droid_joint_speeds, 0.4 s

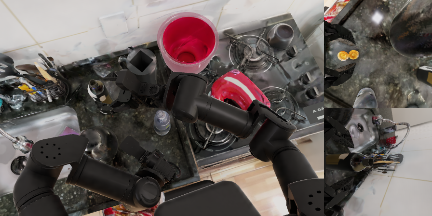R joints -44 -17 51 -98 -42 44 1, 539 159 298, 49 75 -44, 84 -55 0, 82. L joints -83 20 -130 -136 154 -73 70, 272 68 140, 20 14 -97, 58 -81 0, 54. Camera 156 45 1170, 28 -8 -95, -28 -96 0

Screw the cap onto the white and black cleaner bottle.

[-0.08, 0.00, 0.10, 0.08, -0.09, -0.09, -0.05, 0.13, 0.02, 0.00, -0.01, 0.04, 0.00, 0.03, -0.03, 0.45]
